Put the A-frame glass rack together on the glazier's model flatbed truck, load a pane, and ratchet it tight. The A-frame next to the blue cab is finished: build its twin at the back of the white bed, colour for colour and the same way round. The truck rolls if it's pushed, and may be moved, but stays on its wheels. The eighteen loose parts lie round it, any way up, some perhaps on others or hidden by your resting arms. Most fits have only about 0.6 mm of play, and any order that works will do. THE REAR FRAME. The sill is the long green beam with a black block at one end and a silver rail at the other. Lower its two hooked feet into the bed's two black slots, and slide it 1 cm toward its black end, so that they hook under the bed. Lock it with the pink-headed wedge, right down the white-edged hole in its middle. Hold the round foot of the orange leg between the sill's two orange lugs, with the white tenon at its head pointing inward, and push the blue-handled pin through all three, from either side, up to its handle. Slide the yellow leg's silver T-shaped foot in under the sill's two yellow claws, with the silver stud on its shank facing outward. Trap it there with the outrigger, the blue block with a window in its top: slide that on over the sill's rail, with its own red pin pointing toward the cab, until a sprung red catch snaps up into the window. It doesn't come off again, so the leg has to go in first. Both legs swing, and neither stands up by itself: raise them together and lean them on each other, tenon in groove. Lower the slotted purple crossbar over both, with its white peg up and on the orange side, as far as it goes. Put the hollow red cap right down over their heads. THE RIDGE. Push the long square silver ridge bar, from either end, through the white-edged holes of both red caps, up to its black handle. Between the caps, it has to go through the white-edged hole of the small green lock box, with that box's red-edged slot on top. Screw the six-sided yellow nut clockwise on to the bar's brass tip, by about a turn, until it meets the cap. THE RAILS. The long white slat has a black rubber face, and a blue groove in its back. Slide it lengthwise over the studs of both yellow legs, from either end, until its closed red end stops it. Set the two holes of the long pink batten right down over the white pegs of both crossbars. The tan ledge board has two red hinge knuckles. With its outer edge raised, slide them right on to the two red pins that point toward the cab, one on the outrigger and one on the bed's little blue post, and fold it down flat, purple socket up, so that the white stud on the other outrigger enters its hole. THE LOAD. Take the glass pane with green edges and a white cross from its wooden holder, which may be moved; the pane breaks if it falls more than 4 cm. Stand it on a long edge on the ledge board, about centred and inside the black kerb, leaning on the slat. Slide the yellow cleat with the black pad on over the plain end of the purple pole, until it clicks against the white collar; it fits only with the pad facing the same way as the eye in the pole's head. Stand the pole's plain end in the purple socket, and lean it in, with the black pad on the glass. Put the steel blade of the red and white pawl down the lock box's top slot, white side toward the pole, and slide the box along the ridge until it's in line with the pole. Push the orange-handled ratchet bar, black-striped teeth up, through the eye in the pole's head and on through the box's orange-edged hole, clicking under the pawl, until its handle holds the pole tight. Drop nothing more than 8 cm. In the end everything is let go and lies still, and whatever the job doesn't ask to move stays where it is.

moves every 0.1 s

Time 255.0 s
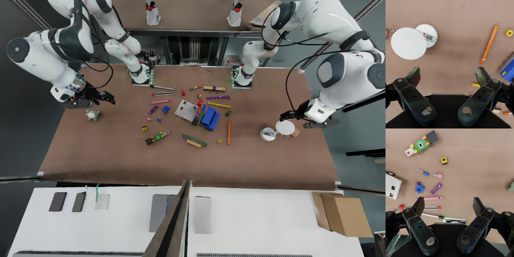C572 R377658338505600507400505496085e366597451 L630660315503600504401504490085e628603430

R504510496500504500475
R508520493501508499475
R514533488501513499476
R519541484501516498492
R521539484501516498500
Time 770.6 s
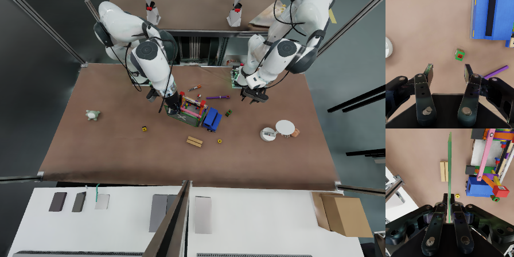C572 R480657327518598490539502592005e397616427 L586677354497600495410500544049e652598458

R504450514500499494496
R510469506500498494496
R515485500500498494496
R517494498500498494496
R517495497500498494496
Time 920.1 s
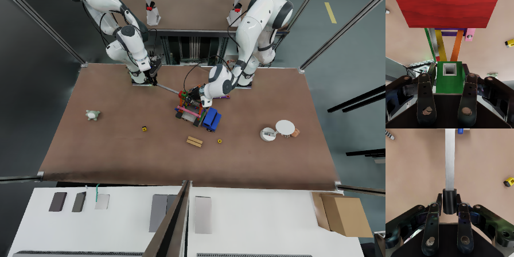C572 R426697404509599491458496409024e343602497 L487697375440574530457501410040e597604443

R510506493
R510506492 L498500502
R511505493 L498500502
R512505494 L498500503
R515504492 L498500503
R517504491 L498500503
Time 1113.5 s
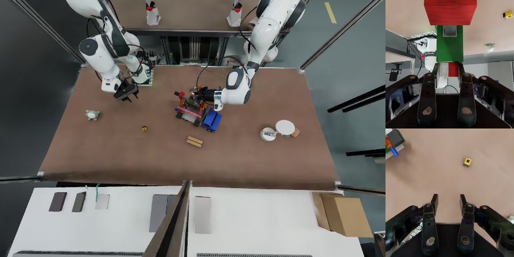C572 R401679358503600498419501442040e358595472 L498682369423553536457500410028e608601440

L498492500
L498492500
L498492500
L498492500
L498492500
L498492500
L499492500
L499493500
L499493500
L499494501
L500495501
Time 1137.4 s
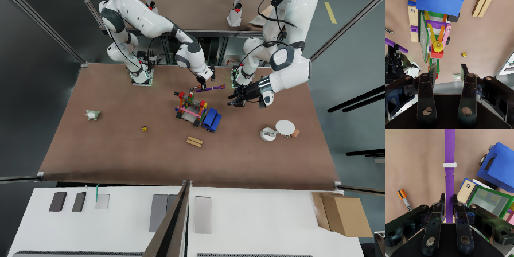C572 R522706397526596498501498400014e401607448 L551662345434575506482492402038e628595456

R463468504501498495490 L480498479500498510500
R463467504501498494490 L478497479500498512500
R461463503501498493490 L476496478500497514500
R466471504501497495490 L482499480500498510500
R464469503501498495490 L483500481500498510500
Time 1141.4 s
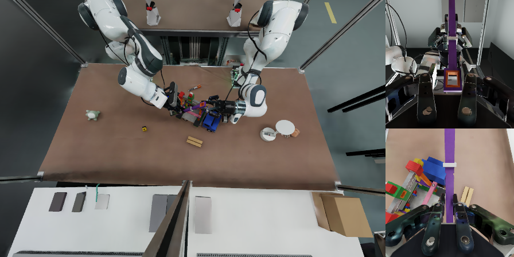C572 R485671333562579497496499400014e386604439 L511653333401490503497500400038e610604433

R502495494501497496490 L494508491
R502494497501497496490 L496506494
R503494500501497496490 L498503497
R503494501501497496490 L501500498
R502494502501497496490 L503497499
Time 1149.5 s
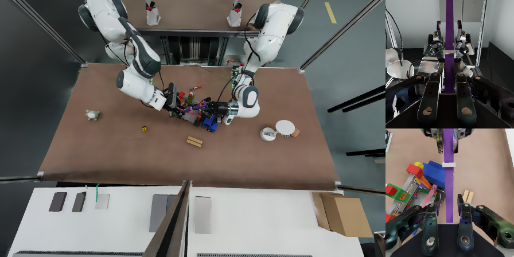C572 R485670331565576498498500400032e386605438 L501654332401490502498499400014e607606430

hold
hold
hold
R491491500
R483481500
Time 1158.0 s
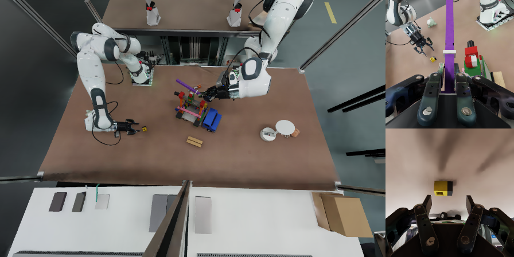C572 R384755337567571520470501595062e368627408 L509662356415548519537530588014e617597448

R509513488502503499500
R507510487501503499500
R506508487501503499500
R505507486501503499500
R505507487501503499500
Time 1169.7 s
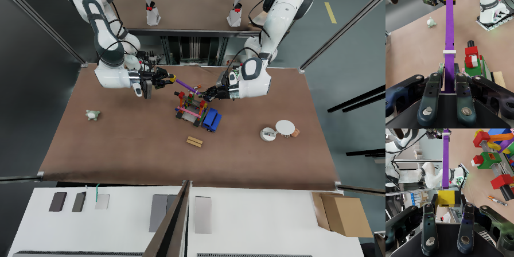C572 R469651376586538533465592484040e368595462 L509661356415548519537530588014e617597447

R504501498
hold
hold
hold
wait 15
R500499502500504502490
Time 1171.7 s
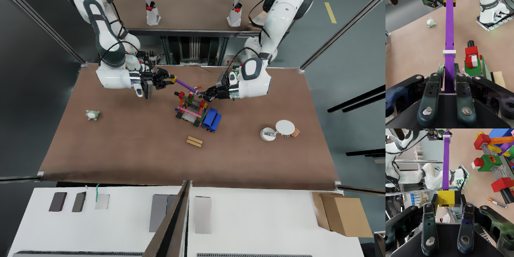C572 R470652375587538531466592483040e368595462 L509661356415548519537530588014e617597447

R500498503500508505490
R501496506501511507490
R501493511502513508490
R500491514502514509490
R499492515501514510490 L498500501
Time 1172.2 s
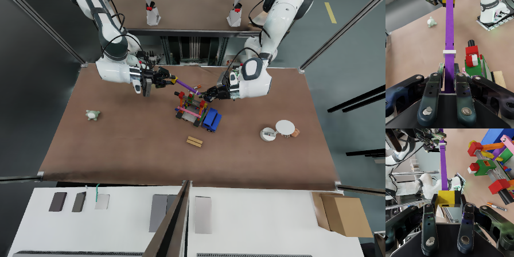C572 R471652374588543521459590487040e366595468 L509661355415548519537530588014e617597447

R498494515501514510490 L498500502
R496496514501513511490 L498500501
R494499512501509509490
R494500509501505507490
R494501506501503505490
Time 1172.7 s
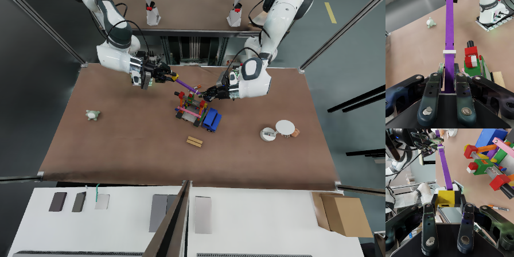C572 R472650377587549509452587495040e363595477 L509661356415548520537530588014e617597447

R494502504501501504490
R495502504500501504490
R495501504500501504490
R496499504500501503490
R498498504
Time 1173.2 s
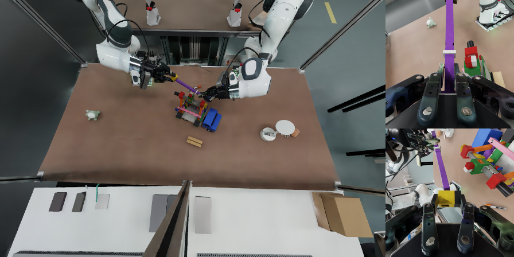C572 R471650378586551508449586496040e362595478 L509661356415548520537530588014e617597447

R499498504
R500500502
hold
hold
hold
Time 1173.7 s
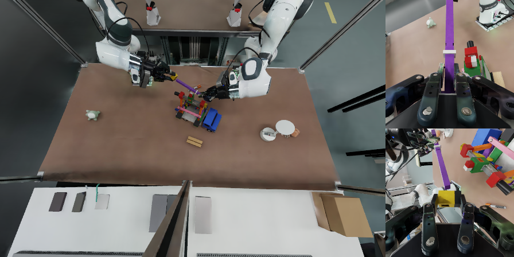C572 R471650379585552508449586496040e362595480 L509661356415548520537530588014e617597447

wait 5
R503500498
R505501497
R507501497
R509502496
R507503494
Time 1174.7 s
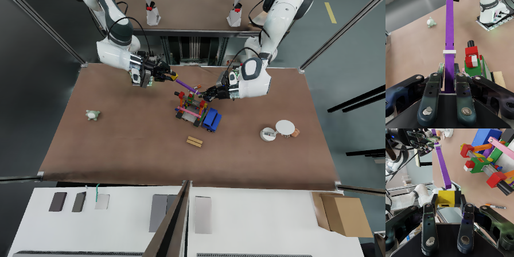C572 R471650379585552507448585495040e362595479 L509662356415548519537530588014e616597447

R506504492
R504505489
R504506488
R503506487
R503506485
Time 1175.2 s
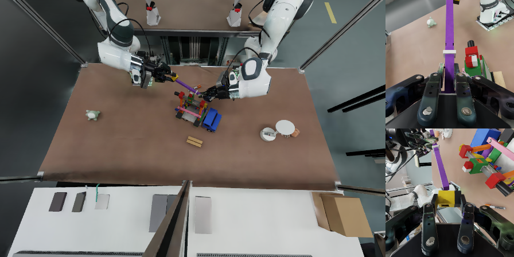C572 R471652378585552507448585496040e362595478 L509662356415548519537530588014e617597447

R503504486501495497490
R504503486500491495490
R504501486500487492490
R505500485500486490490
R508498485500485489490
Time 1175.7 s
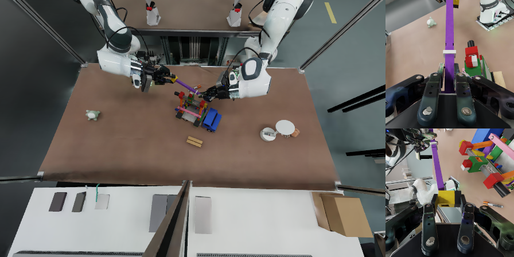C572 R470654378585550514450586492040e364595474 L509661356415548519537530588014e617597447

R511497486500485488490
R512495487500485488490
R512494487500485487490
R512493488500489489490
R513492488500493491490
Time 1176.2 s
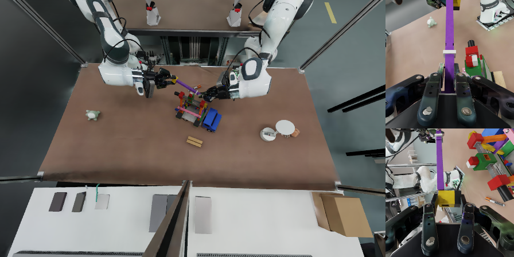C572 R472655377586543529460590485040e368595464 L509661355415548519537530588014e617597447

R512492489499496493490
R511492491499498494490 L498500502
R510492492499498494490 L497500503
R510492492500498494490 L497500503
R510492492500498494490 L497500503
R510492492500498494490 L497500503
R510492492500498494490 L497500503
R510492492500498494490 L497500503
R506491493500498494490 L497500503
R503491493499498494490 L497500503
R501490494499498494490 L498500503
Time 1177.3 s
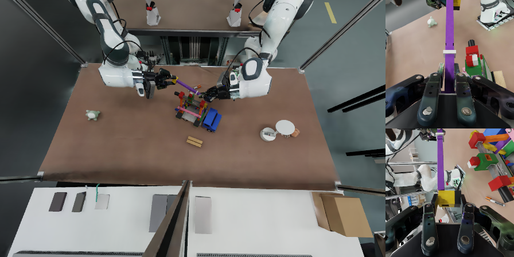C572 R472654377585542531461591485040e368595463 L509661355415548519537530588014e617597447

R498489494499498494490 L498500502
R496489494499498495490
R494489494499499495490
R495489494499499495490
R496489494498499495490
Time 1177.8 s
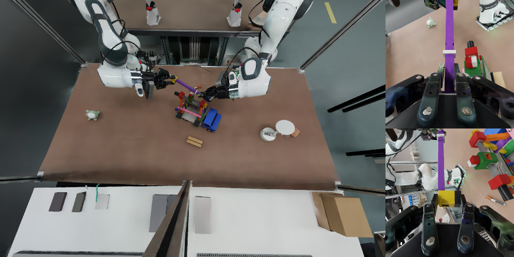C572 R470654376586541531462591485040e368595462 L508661356415548520537530588014e616597447

R498490495498499495490 L502501498
R498490496498499495490 L502501498
R499490496499499495490 L502501498
R499490496499499495490 L502501498
R499490496499499496490 L502501498
R499493497500499497490 L502501498
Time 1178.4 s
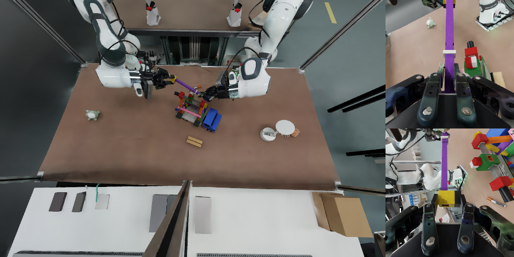C572 R470652376587539531464592483040e368595462 L508661356415548520537530588014e616597447

R500496498 L502501498
L502501498
R502502499 L502501498
R502502499 L502500498
R502503499
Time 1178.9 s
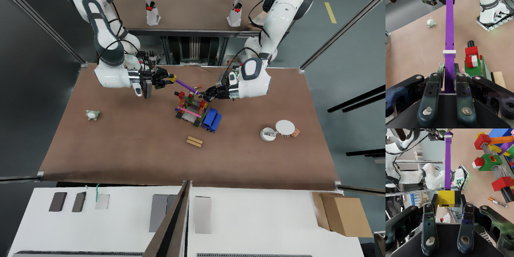C572 R470651376587538531466592483040e368595462 L509662356415548519537530588014e616597447

R502503499
R502503499
R502502499
R502501499
hold
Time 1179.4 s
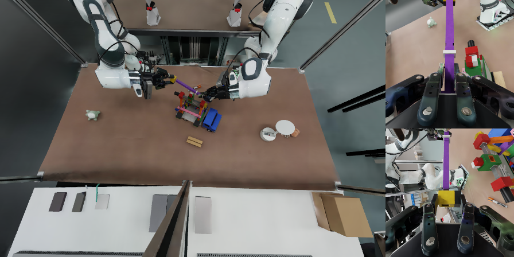C572 R470652375587538532465592484040e368595462 L509662356415548519537530588014e616597447

hold
hold
hold
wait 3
R500499500502498503490
R500498499504496506490
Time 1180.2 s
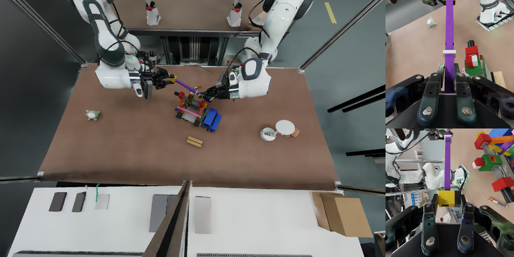C572 R470651376587538533466593483040e368595461 L509662356415548519537530588014e616597447

R499498497506495510490
R498499495508494513490
R497500494508494515490
R496501494508494516490
R495502494508494516490
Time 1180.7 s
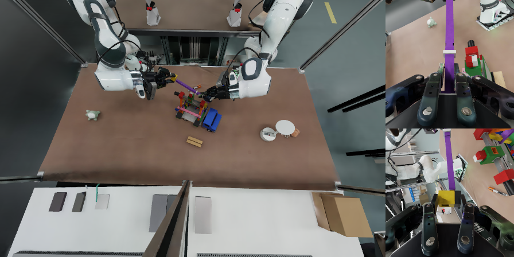C572 R471648375581542542459590488040e371597455 L509662356415548519537530588014e616597447

R495501494508493516490
R495502494506495513490
R494503494504498510490
R494505495502500508490
R492505498501500507490
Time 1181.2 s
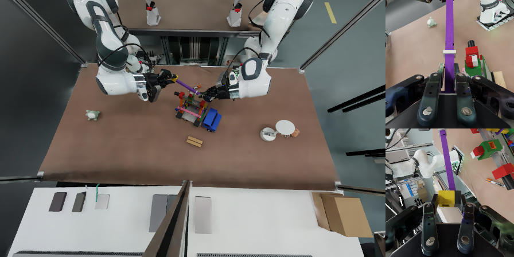C572 R472648374574546550452587491040e375599448 L509661355415548519537530588014e616597447

R491503499500500507490
R491503499500501507490
R493501499500501505490
R495501500
R497500501
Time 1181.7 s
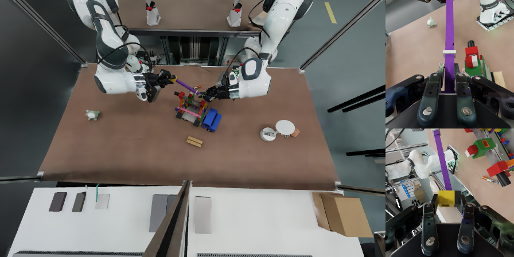C572 R470649374571550549447584491040e375599448 L509661356415548519537530588014e616597447

R498500501
R499500501
R499499502
R499499502
R499499502
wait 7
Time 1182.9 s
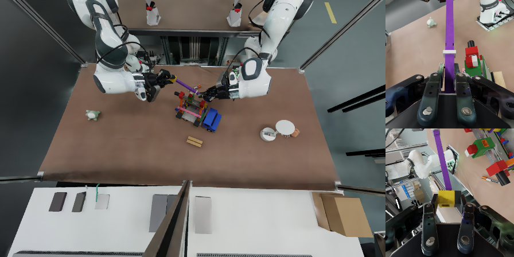C572 R470648374571550549447584491040e375599448 L509661356415548519537530588014e616597447

hold
R500502501
R500502501
R500502501
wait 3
R502500500
R503499499
R504500498
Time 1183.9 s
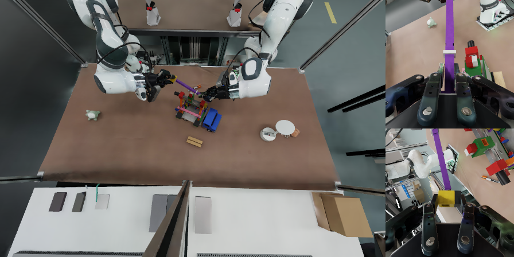C572 R470649374571550550447584491040e375599449 L509661356415548519537530588014e616597447

R505500497
R505501497
R505502496
R505503496
R505504497
R505505497
R505506497
R505506497
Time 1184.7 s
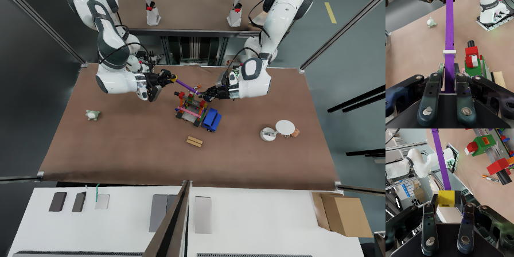C572 R470650375571550550447584491040e375599449 L509661356415548519537530588014e616597447

R505506497
R505506497
R505506497
R505506497
R505506498
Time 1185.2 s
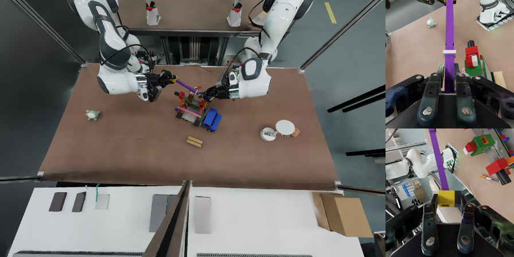C572 R471651375571550550446584492040e375599449 L509661356415548519537530588014e616597447

R505506499
R506507499
R506506499
R506505499
R506505499
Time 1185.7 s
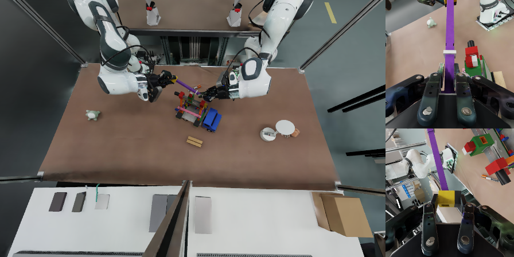C572 R471652376571550550446584493040e375599449 L509661356415548519537530588014e616597447

R506504498
R505504499
R505502500
R503500500
hold
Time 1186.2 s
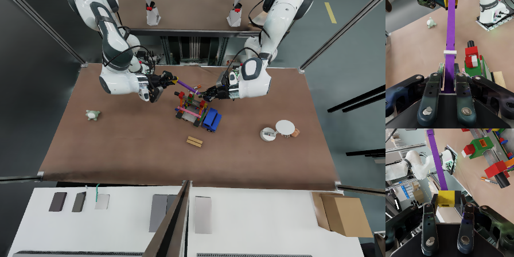C572 R472653375571551549446584491040e375599449 L509661356415548520537530588014e616597447

hold
hold
hold
hold
hold
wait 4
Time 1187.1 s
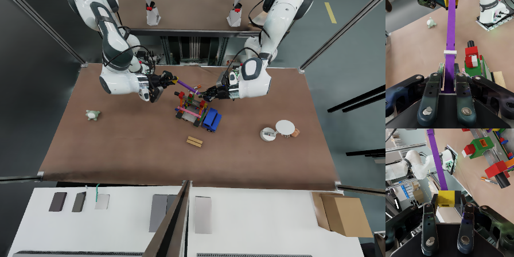C572 R472653375571551549447584491040e375599449 L509661356415548520537530588014e616597447

hold
hold
hold
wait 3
R500501499499501498490
R500502499498502496490
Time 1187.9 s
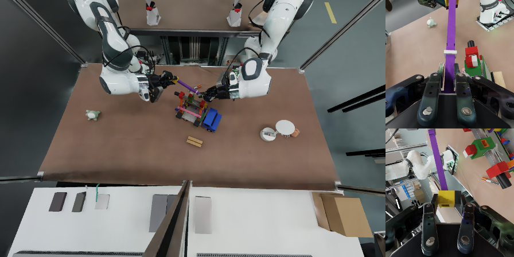C572 R472653375572550549447585491040e375599449 L509661356415548519537530588014e616597447

R500503499496504494490
R500503500495505493490
R500504501494506492490 L498501502
R499504502493507492490 L497501503
R499504502493507492490 L497501503
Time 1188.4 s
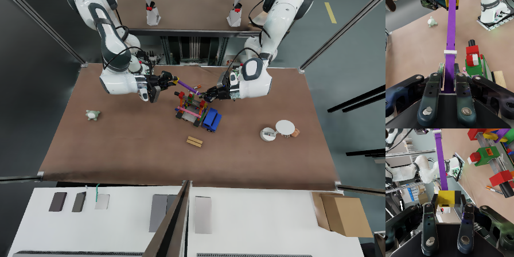C572 R473653374579544542457589489040e373597453 L510661355415548519536530588014e617597447

R499504502493507492490 L497501503
R500504502493506493490 L497501503
R500504502494506494490 L498500503
R501504501494505495490 L498500503
R501504501495504496490 L498500502
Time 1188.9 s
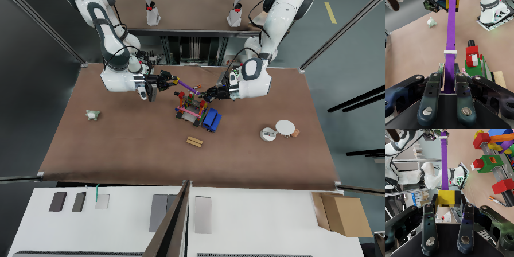C572 R474654375586538535464592486040e371596458 L509662355415548519537530588014e616597447

R502503500496503498490
R503503499497502499490
R504503498
R505503497
R505503497
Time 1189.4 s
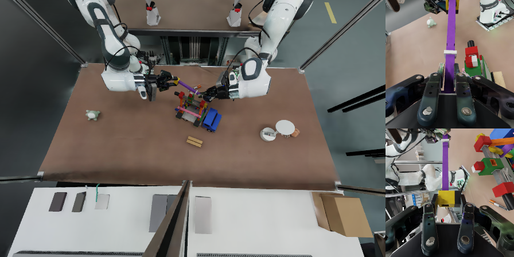C572 R474654375587537532467593484040e370596459 L509662356415548519537530588014e616597447

R506503496
R505503497
R505503497
R504503497
R504503497
R504503497
R504503497
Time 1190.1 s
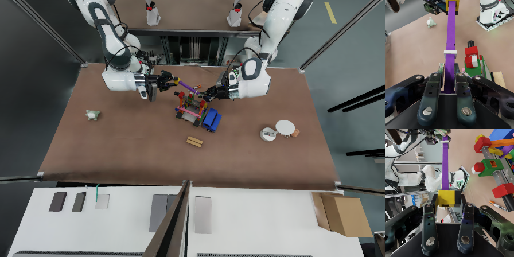C572 R475655374587537531466593484040e370596459 L509662356415548520537530588014e616597447

R504502497
R503502498
R502502498
R501502499
hold
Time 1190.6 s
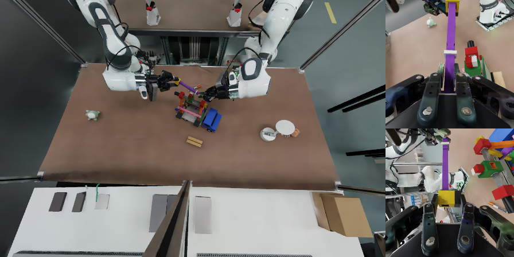C572 R476655374587538531466593483040e370596459 L509662356415549520537530588014e616597447

hold
hold
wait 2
R507502496
R514503492
R520504489
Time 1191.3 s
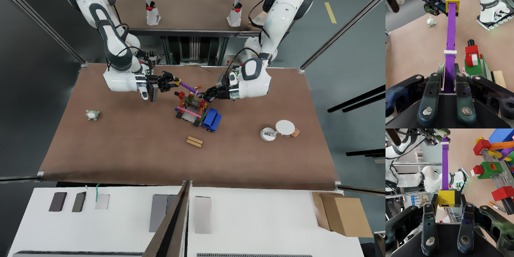C572 R477655373587538531466593483040e371596457 L510662355415549519537530588014e616597447

R525506487
R529506486 L496498504
R532507486 L493497506
R535506485500501499490 L489496509
R538506484 L485494512501502502490
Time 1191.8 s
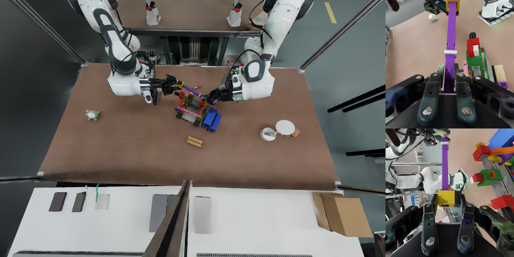C572 R481657370587538532466593482040e374597453 L514664352415550517536530588014e617597447

R541506484 L481492514501503503490
R545505483 L477490517501503503490
R548505482 L474489519501503504490
R551505481500503499490 L470487521502504504490
R553505481500504499490 L467486524502504504490
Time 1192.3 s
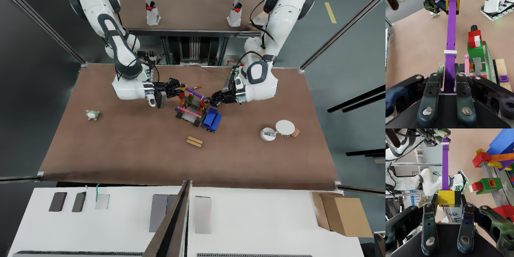C572 R487659365587537532467593482040e378600447 L518665349416551515534531589014e618597447

R554505482500504499490 L463484526502505505490
R545505487 L468486523502504504490
R526500489 L484491511502501503490
R514496490 L495492501
R510495493 L499493498
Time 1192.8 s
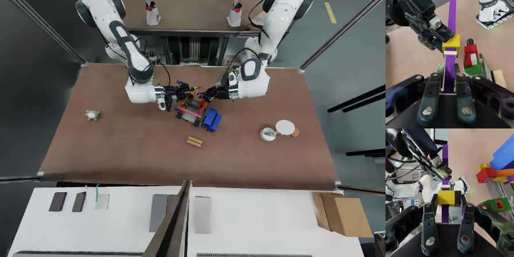C572 R499662361588537530468593481040e384603441 L509663356415549520538531587014e616597447

R509497495 L500494498
R509499497 L502496498
R510500497 L502497498
R512501498 L502497498
R514503498 L502497499
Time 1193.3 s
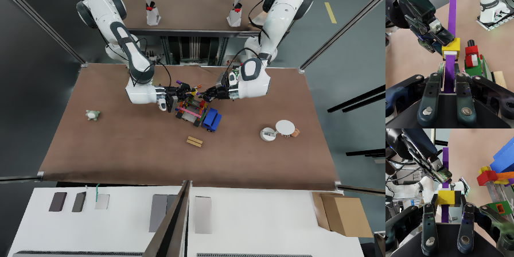C572 R500662360588536530468593480040e385604440 L509662356415548519537531588014e616597447

R513503499502502501490 L501497500
R512503500502502501490 L500497500
R511502500502502501490 L499496501
R511502500 L499496501
R511502501 L499496501
R511502501 L499496501
R511502501 L499496501
R511502501 L499496501
R508502501 L499496501
R505501500501501501490 L499496501
R503500500500500500490 L499496501
R503500500 L499496501
R503500501 L499496501
R503500500 L499496501
R503500500 L499496501
R503500501500500500516 L499496501
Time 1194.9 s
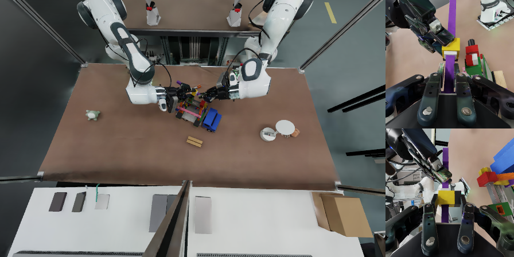C572 R501662360588536530469593480040e385604440 L509663355414548519537530588014e616597447

R503500501500500500516 L499496501
R503500501500500500516 L499496501
R502500500500500500510 L500498502
R500496498 L504504501
R497496496 L506505500
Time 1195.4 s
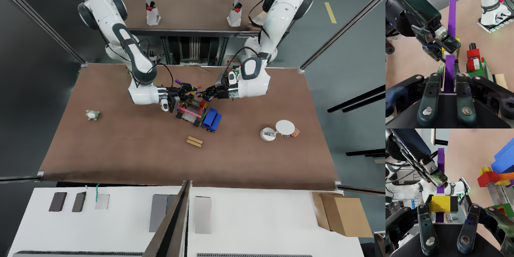C572 R503663361588536531469593481056e386604439 L507660356414547519536531588014e616597447

R496495497 L506505500
R496496498 L506505500
R496496499 L506505500
R497497501 L506505500
R498498502 L505505501
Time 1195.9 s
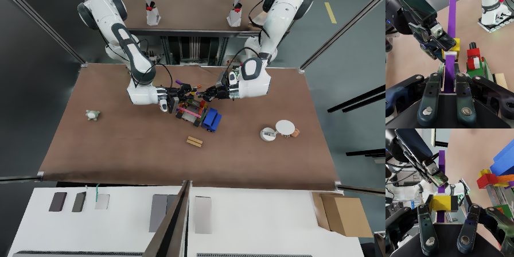C572 R502663359588536530469593480056e385604439 L508660355414547519536531588014e616597447

R498498503 L504504502
R498499503 L502503502
R498499503 L502502501
R498499503
R498499503
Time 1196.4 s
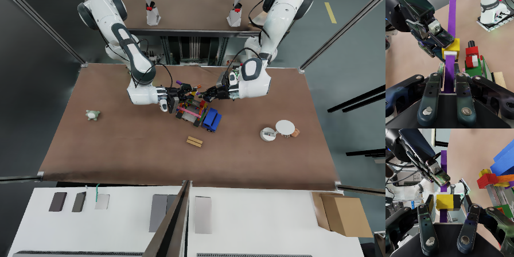C572 R502663359588536530469593480056e385604439 L509662356414548519537530588014e616597447

R498499503
R498499502
R498499502
R498499502
R498500502
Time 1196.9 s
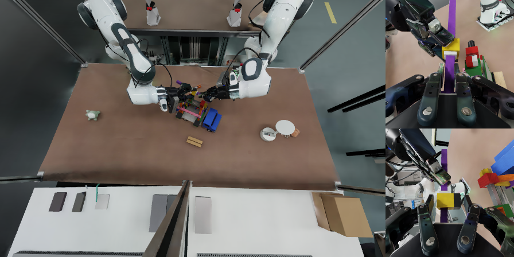C572 R502662360588536530469593480056e385604439 L509662356414548519537531588014e617597447

R499500502
R499501501
R499502501
R499502501
R499502501
R499502501
R499502501
R499502501
hold
